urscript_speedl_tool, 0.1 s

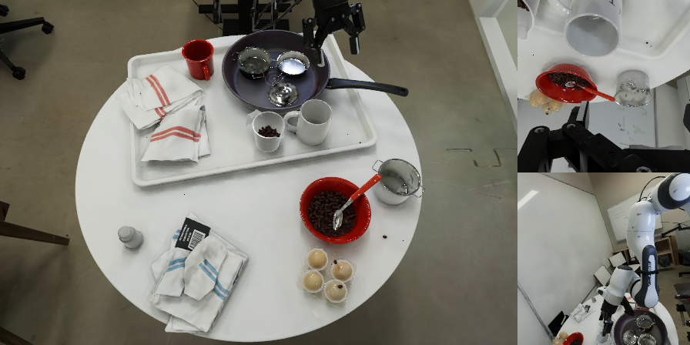R 185 547 569, 25 79 -56, 88 5 46, 86. Camera 769, 1 89 46, 100 -1 0

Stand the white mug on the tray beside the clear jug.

speedl(in_tool([-0.002, 0.016, -0.055, 0.00, 0.00, 0.00]), a=5)
rq_move(0)
